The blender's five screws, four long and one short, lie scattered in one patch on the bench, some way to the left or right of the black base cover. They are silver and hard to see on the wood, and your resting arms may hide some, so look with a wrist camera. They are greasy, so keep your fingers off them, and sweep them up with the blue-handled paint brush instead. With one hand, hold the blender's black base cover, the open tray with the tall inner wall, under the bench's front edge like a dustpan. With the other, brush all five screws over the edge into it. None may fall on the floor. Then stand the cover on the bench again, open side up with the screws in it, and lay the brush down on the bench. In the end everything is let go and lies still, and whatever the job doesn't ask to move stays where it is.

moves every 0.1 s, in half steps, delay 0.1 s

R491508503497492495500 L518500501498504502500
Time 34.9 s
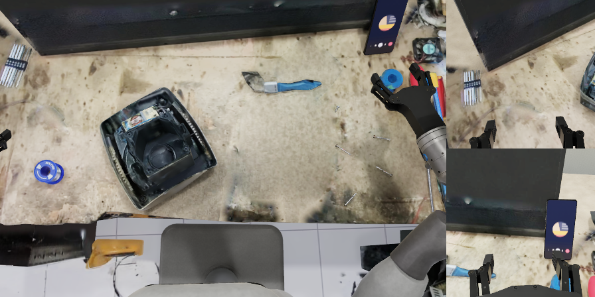C577 R582667325474526593596501527073e569696206 L391670299530557576592502462072e392675186

R483516505492482490500 L536500502498510502500
R474524510486472485500 L558498506495516503495
R469528513485466483500 L570498506493518503495e469464501
R467532515485464481500 L580498508493520505494e465458504
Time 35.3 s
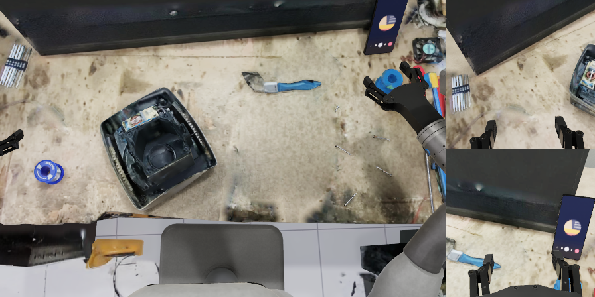C577 R577671326462535586591497541073e579693208 L399669300535559573589502455070e390673187

R467532515483464479500e602448522 L581506504491520507500
R467532515483464481500e603438526 L586502505491522505500
R471536513483464479500 L588498507493524505500e466462533
R469536513483464479500 L588498507493524507495e465456539
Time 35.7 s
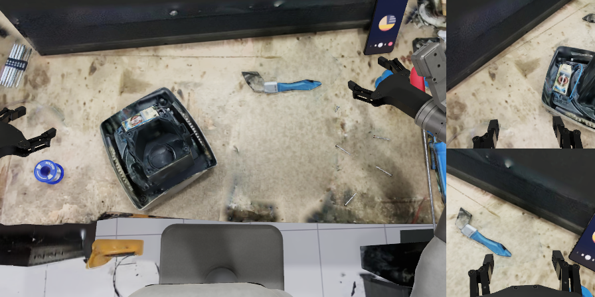C577 R570679329446552567574491567073e599681215 L419669301545564562580502440066e383666193

R469532513483464479500 L584502506493522507495
R469530513483464481500e557422559 L586498507493522505494
R469528515485466481500e548418563 L586496507493522505500
R475532516484466477500 L586498509495522507500e471440560
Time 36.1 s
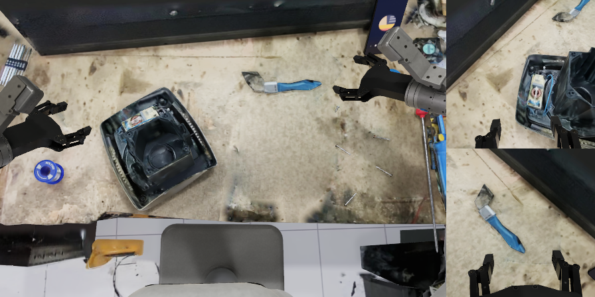C577 R563685331440564547556491583073e608670225 L434670302551569552571501430060e378659201

R469530513483464479500 L584500508495522507500e473430562
R469526517485464481500 L576508507495520507495
R471528517485464481500 L576510509495518505495
R475534518488464478494 L572512508497516504494e511498567
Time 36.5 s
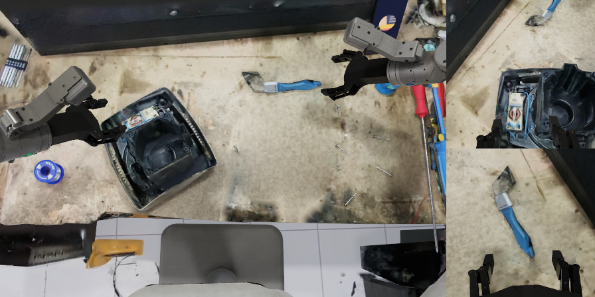C577 R556692333440577522531496595073e610656241 L451671303555573541560500420057e375650214

R477538518492464478494 L567512510500514502500e512498559
R473544518495462481481 L550512505500510502500
R475552518497462481484e445442574 L538510503500508502500
R481542515499470484483 L520506503
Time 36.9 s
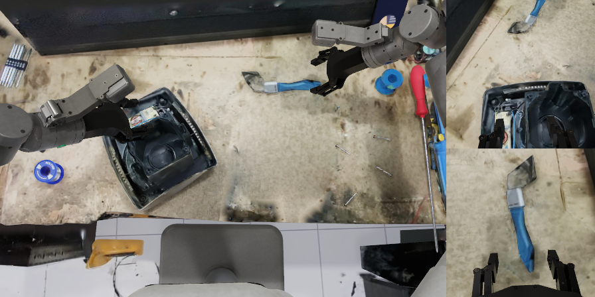C577 R550701335447585502503499600058e604642256 L463674305557574536553500415052e377650225

R490530512500480488491 L506502501
R493516507499490494495 Le492480497
R498506502 Le492480497
L497500504
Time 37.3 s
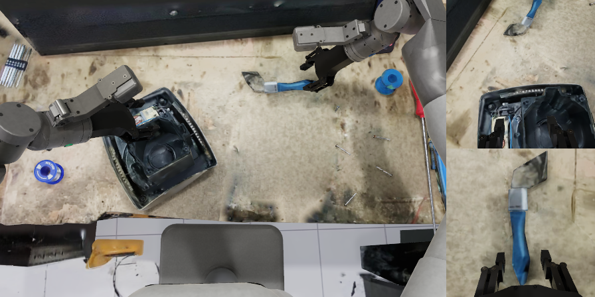C577 R547706337453588496491500600045e597637263 L465674305557574535552500415052e378650226

hold
hold
hold
hold
R506512499500504500494 L502516502500498500489
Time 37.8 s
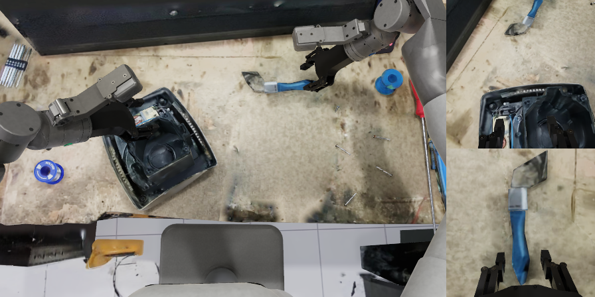C577 R547706337454588496491500600045e597637263 L464674305557574535552500415052e377649226

R511522498500508502494 L503532505500498500489
R513530494500508500500 L504540499498500500485
R509532495500506500500 L502542498498500500491e492488486
R505528497e502492500 L500542498498500500488e490482486
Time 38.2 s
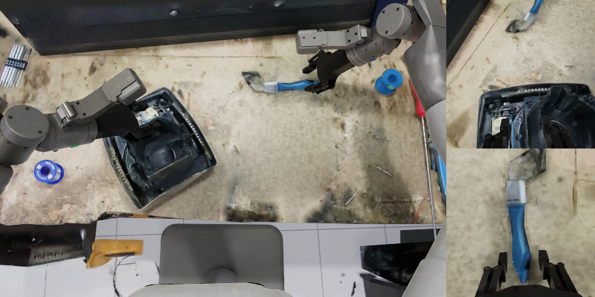C577 R549710337453588498495500600040e598638262 L465680306557574536553500415037e377650225

R502524498e497488504 L496538497498500500492
R508518499 L498530498500500500491
R500514500 L496526499500498502495
R498510500500500500461 L498514500500500502473
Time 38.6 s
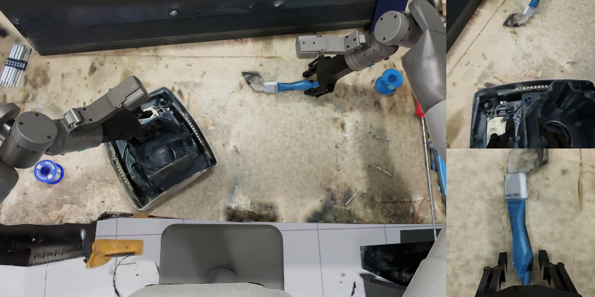C577 R550714337453588498496500600040e598637262 L465686306557574535553500415026e376648223

R498506500500500500461 L498506500500500500474
R500504498500500500474 L498502502500498500484
R500504498500500500476 L498502502500498500484
R500504498498500500476 L498502502500500500484e498490502
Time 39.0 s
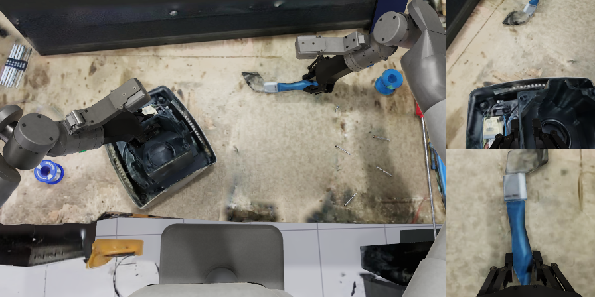C577 R550715337453588499496499600025e598638262 L465687305557574535553500415016e376648223

R500504498498500500476
R500504498
R500504498
R500504498
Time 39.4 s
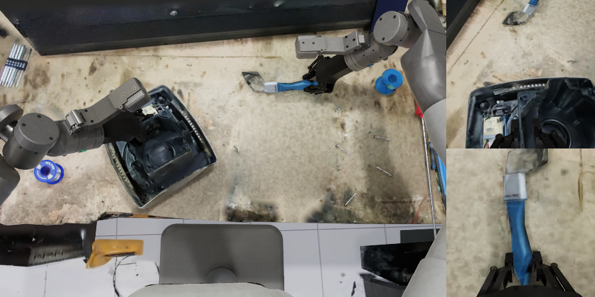C577 R550715337453588498496500600025e598637262 L465687306557574535553500415016e376647223

R500504498
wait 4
R503486496 L500484500
R505470493 L502468500
R505458497 L508454501
R504456499 L514446502
R500470500 L512462500
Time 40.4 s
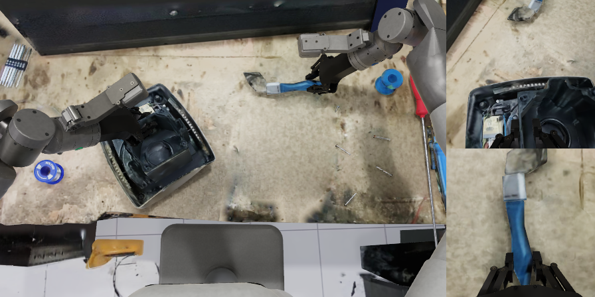C577 R551709335453588497496501600024e600635261 L465682305556575535554499416016e376647224

R500484502e504482499 L510478500e499488506
R498492502e502486500 L508488499e497488504
R503496505 L506488501
R499496504 L508490499
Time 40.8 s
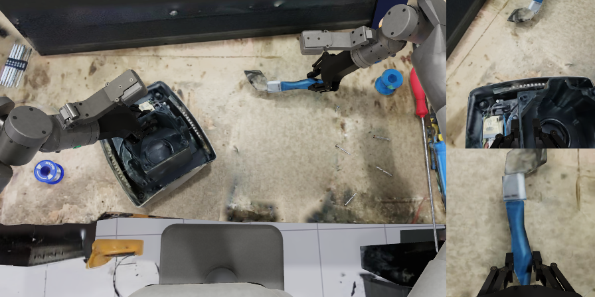C577 R551708335453588497496501600024e601633261 L465681306556575535554499416016e376645225

R500496502 L508490499
R500496502 L508490499
R500496502 L509490497
R500496502 L509490497
R500496502 L508490499
R500496502 L508490499
R500496502 L508490499
L508490499
L508490499
L506490499
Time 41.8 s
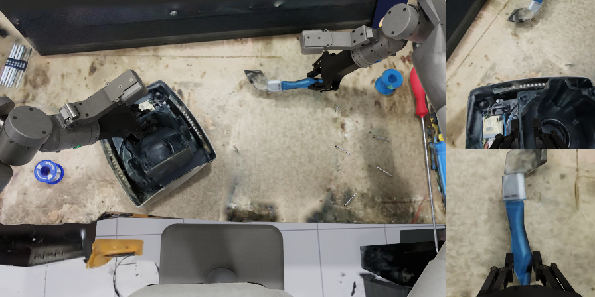C577 R551707336453588498496500600024e601633261 L465680306556575535554500416016e376645225

L504494499
L502496500
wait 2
R500512500
R500526500
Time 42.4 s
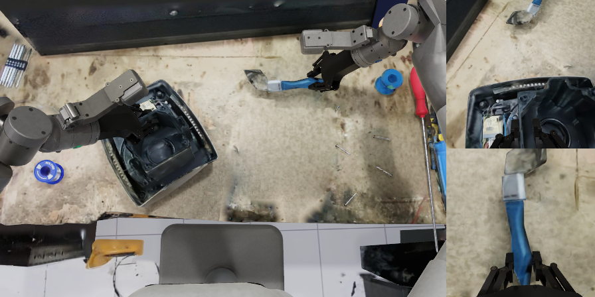C577 R551707336453588498496500600024e601633261 L466680305557574535553500415016e376645225

R500532498
R499532496
R500526498
R501522496e495492505
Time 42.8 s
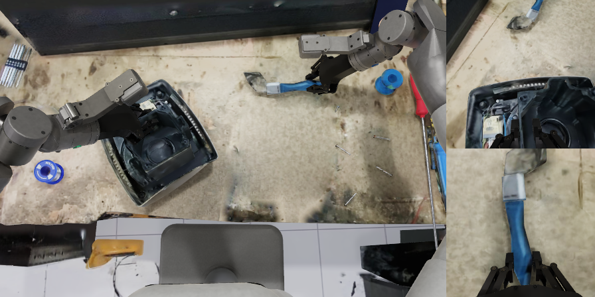C577 R551712336453588498496500600023e600635262 L466680306557574535553500415016e376645225

R500514498500500500517e497488504
R504506499500500498517
R502502498500500498515
hold
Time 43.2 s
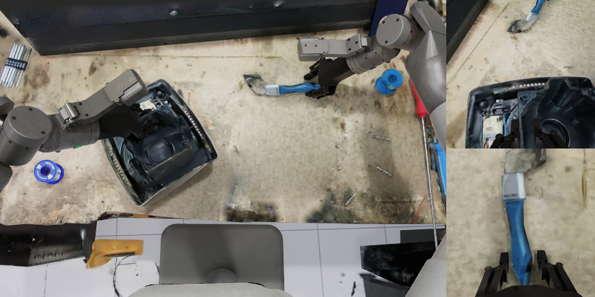C577 R551714336453588498496500600039e600634262 L466679306557574535553500415016e376645225

hold
hold
hold
R490498498
R478494496
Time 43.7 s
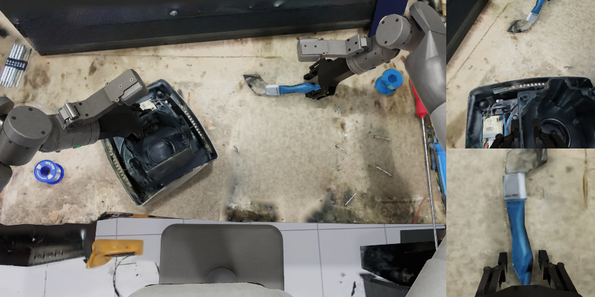C577 R551714335453588498496500600039e599634262 L466679306557574535553500415016e376645225

R467494494499492504500
R463498494499488506500
R468502496499490506500
R474504496499492504500
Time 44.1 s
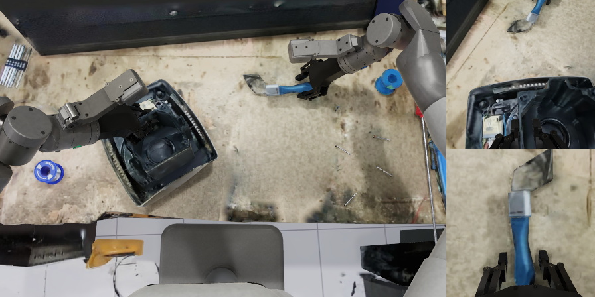C577 R545714334451587496491500600039e598634263 L466679306557574535553500415016e376645225

R482508497e493492507
R486510498e495490505
R498508498500500498460
R500508498500500500460
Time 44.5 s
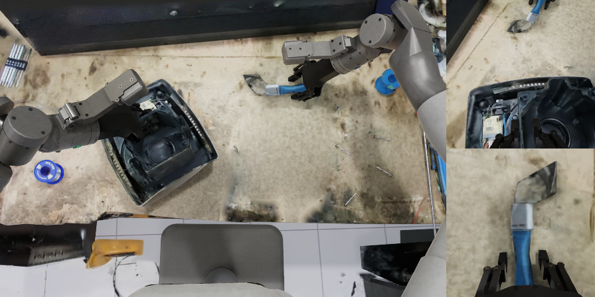C577 R541715334450586495489500599033e596633265 L466679306557574535553500415016e376645225

R500506498500500500473
R502506498500500500477
R500506498500500498477
R500506498500500498477
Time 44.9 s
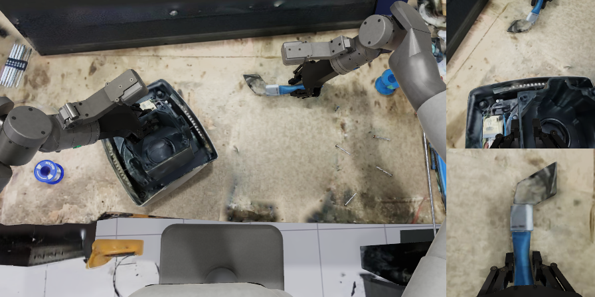C577 R541715334450586495489499599024e596633264 L466679306557574535553500415016e376645225

R503490494
R505474493
R507458493
R505454495
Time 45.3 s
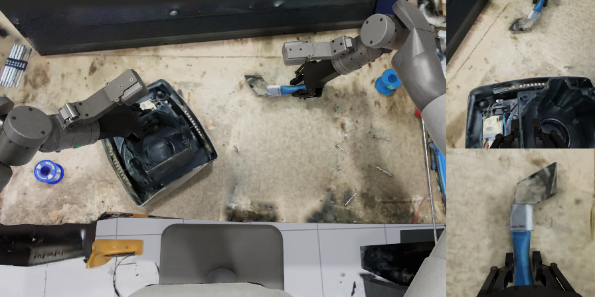C577 R542712333451587495489500599024e598631264 L466679306557574535553500415016e376645225

R500470498
R498486502
R498496500
hold
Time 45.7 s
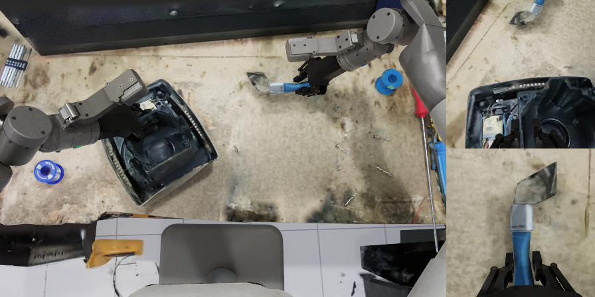C577 R543707333451587495489499599024e600629263 L466679306557574535553500415016e376646226

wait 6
R512498500502494498490 L525500494498504500490
R525494498505488495490 L551500487498508500490
R536494500505486493490 L585498476496516499490
R541494499506484491490 L609498470494520499490e546528577
R547492500508480489490 L623496469494524497490e548506585
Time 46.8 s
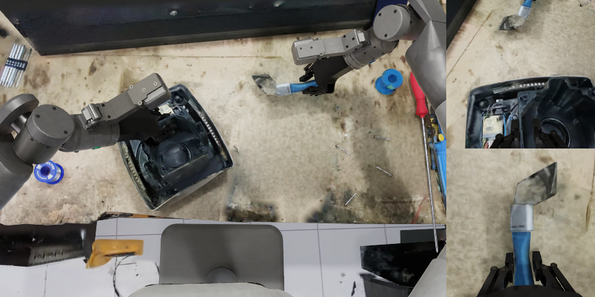C577 R548706332454589493480497598024e600627262 L478679302560575529547497412016e381650234

R549490500510480490490e502470498 L619498468496524497490
R551490501510480490490e505468497 L619498470496522499490
R553490499510480488490 L622500466494522499490e570488585
R551490499508480487490 L622500466496522499490
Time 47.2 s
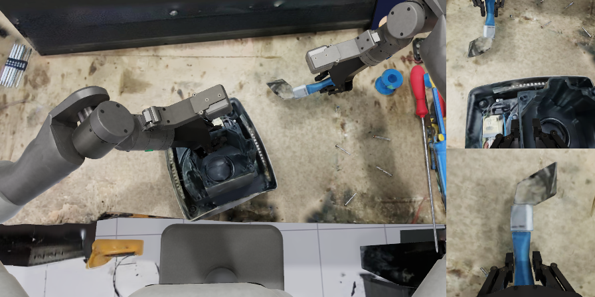C577 R558703332463593494464492593024e601623261 L507678294566574515530492405016e395651253

R549490496508478489490 L622500466496522499490
R547490496510478490490 L619500456494522499490e588494564
R550492494510480490490e510470490 L614500449494522499490e588488554
R544490489510480492490e511466486 L606500441494520497490
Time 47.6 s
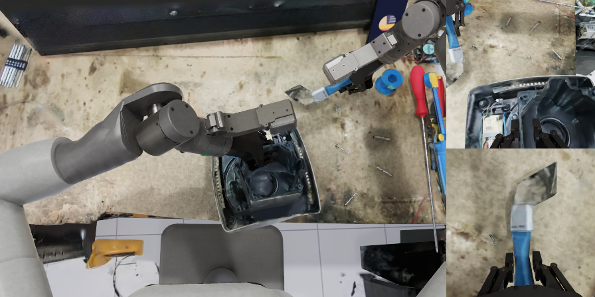C577 R567702331470595494451490586024e603620260 L528678287568573503517489402016e411651265

R547490486510480490490 L599500434492518497490
R542492481510478490490 L584502425492514497490
R537492476510478492490 L573504417492512499490e562498517
R534492469511478494490 L560504409490510498490e551494513
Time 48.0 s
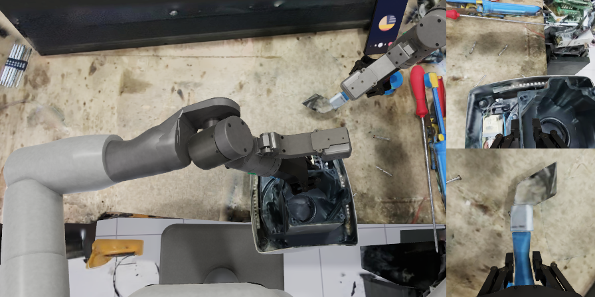C577 R575700328477597497437488577024e607615255 L547677274570571492505484401016e427652271

R532492465511478494490e530474458 L552500410494508497490
R528494456511478496490e533474451 L545502402494506497490
R529492452511478494490 L541502391490508496490
R524494445511480496490 L537502391490508496490e537484508
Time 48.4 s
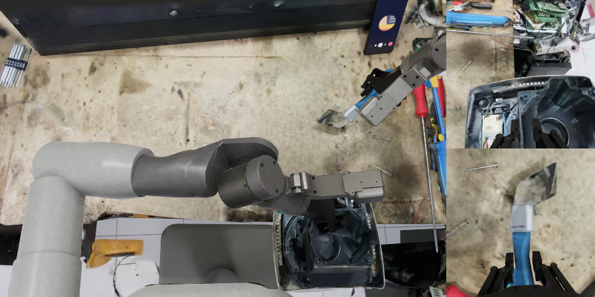C577 R583698319482598503424485563024e615612244 L559677252571569485500478402016e438653273

R516494442513478498490 L537504395492506497490e538472513
R517496440511478498490 L530520412
R514498442510480500490 L525534425498504500490
R511498449510484500490 L514558454498504500490
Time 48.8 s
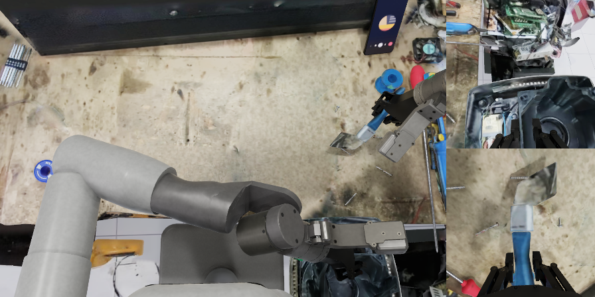C577 R586698309484598508416482551024e622613232 L565678236572567481497476403016e444652273

R508498453508486499490 L506574479502504500490e499524492
R505502460506488499490 L499584494504500503490e493522491
R504504464504490501490 L499584496
R502506468502492500490 L499574496503500505490
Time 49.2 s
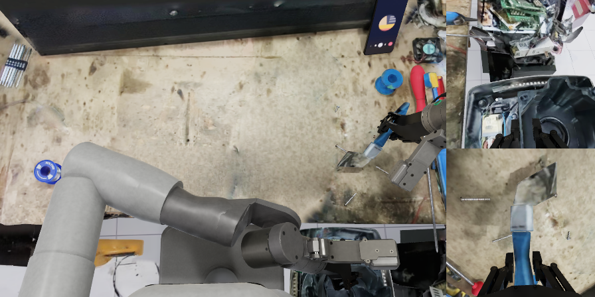C577 R588698301484598512412480542024e626618220 L566692233572567482496478403016e445656272

R501506472502494500490 L499564496505502505490
R501506474 L503548496510502504490
R500508476502496500490 L503540496511500504490e515524486
R500506486 L503522494508500501490e510522488
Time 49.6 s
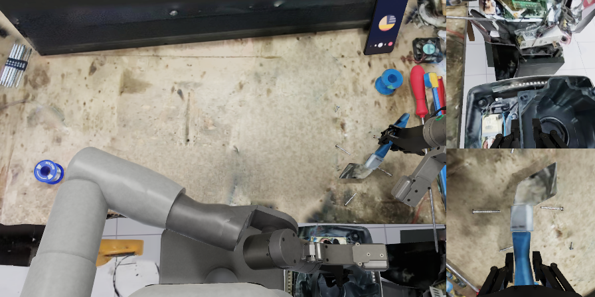C577 R589699295483598513410479539024e627620214 L567703233570570485496484401016e446659270

R499502494 L499510492
L501502494
hold
hold
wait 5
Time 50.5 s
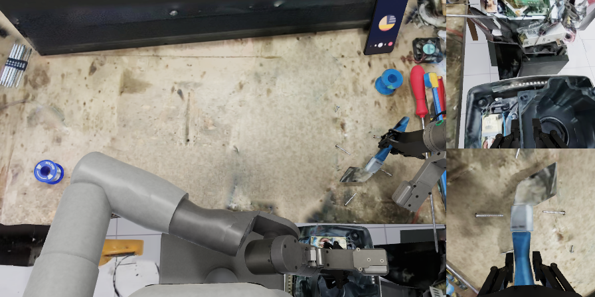C577 R589699294483598513410479538024e628622212 L567705232570570487496485401016e447661269

R501508496 L502502511
R501514492 L505502519
R502520490 L506502525502498502490
R502520490 L506500525
R499512492 L505496515
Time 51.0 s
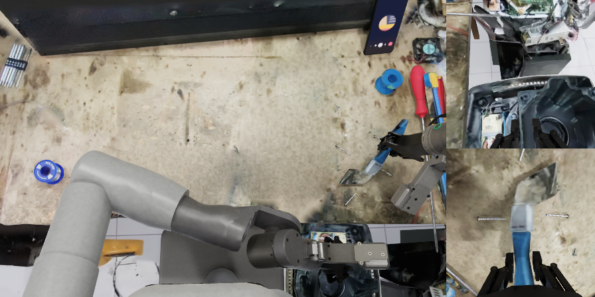C577 R589702293483598513410479537024e628622212 L568706236569571487497486401016e447661269

R499506496 L503496507e499508496
L502496502e499510496
hold
hold
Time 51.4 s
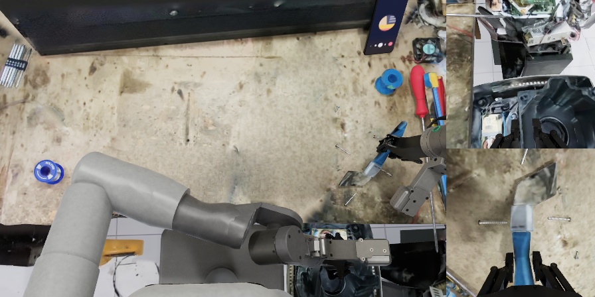C577 R589702292483598513410479537024e628623211 L568706237569571488496486401016e447662269

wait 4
R501502484
R502502468
R501500462498502500490
R498498463
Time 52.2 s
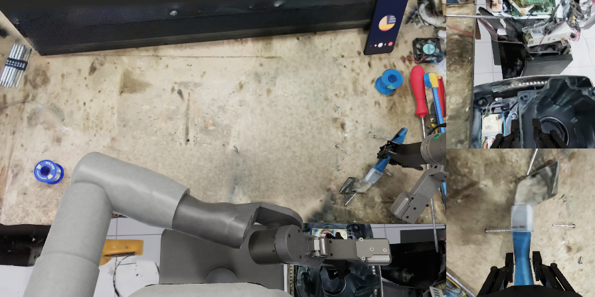C577 R589704286483598512410480539024e628625206 L568706237569571488497486401016e447662269

R498496467
R500496467
R500496467500500500490
R497496469498500500490
